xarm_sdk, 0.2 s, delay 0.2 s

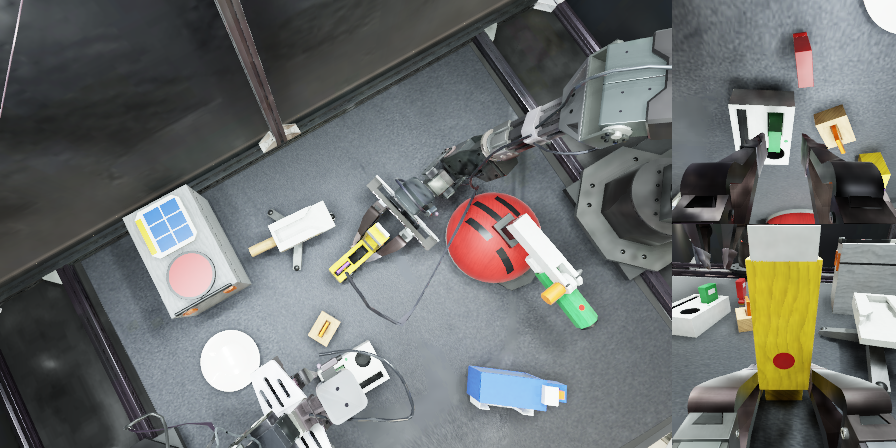R 177 -24 21, -19 97 -15, 98 19 1, 29. L 36 144 83, 1 -34 -94, 100 4 0, 25. Camera 131 52 753, 15 -8 -99, -51 -86 0
right.set_servo_cartesian([177.2, -23.5, 21.0, 177.7, -81.3, 103.2])
right.set_gripper_position(468)
left.set_servo_cartesian([35.9, 144.1, 83.0, 179.9, 20.0, 92.0])
left.set_gripper_position(402)

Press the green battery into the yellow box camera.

right.set_servo_cartesian([177.3, -23.4, 21.2, 177.8, -81.3, 102.9])
right.set_gripper_position(0)
left.set_servo_cartesian([27.5, 118.0, 86.5, 179.8, 20.6, 88.8])
left.set_gripper_position(417)
